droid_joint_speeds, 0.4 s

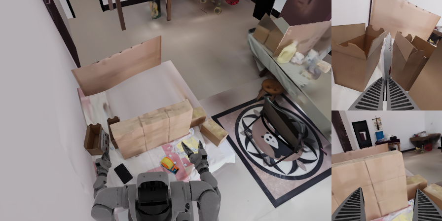R joints -115 3 20 -161 23 -28 15, 377 -250 397, 94 14 -32, 8 -98 -20, 119. L joints 79 4 -22 -93 -21 4 -16, 472 422 113, 91 7 -40, 17 -96 21, 4. Camera -174 -43 1602, 57 -3 -82, -7 -100 -1

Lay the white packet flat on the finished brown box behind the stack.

[0.53, -0.06, 0.27, 0.20, 0.63, -0.49, 0.16, 0.01, 0.16, -0.08, -0.05, -0.78, -0.13, 0.31, 0.20, 1.00]
